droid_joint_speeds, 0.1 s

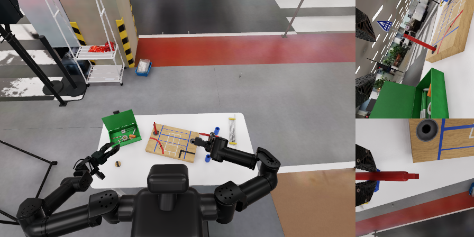R joints -68 -62 86 -127 -43 69 -23, 515 -285 131, 74 -9 -67, 62 -30 72, 16. L joints -82 106 -119 -116 -89 16 25, 423 355 226, 80 -55 -25, 43 81 -41, 57. Camera -108 -42 1327, 55 -1 -84, -2 -100 -1

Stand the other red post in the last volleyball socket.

[0.52, 0.16, -0.68, 0.08, -0.83, -0.12, -0.91, 1.00, 0.00, 0.00, 0.00, 0.00, 0.00, 0.00, 0.00, 0.39]
